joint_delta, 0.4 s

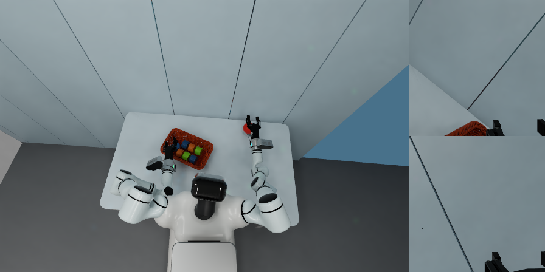R joints 40 121 -31 -7 -42 -63 40, 577 -265 255, 98 10 16, 16 -88 -45, 62. L joints -27 -97 -3 -100 49 94 22, 403 216 218, 97 8 -25, 21 -79 58, 58. Camera -123 7 1336, 46 1 -89, 6 -100 2

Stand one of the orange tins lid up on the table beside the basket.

L429478327379232514644499
